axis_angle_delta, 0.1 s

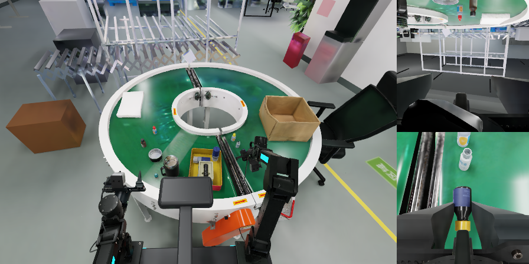R 487 -319 64, 62 8 -78, 27 -96 11, 24. L 266 268 199, 100 1 -6, -1 100 -1, 82. Camera -124 -8 870, 69 -3 -72, -1 -100 3

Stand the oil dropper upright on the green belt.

right position: 3.1 4.2 2.5; rotation: -0.48 -0.22 0.85 24.6; gripper: 1.1
left position: 0.0 0.0 0.0; gripper: 8.3
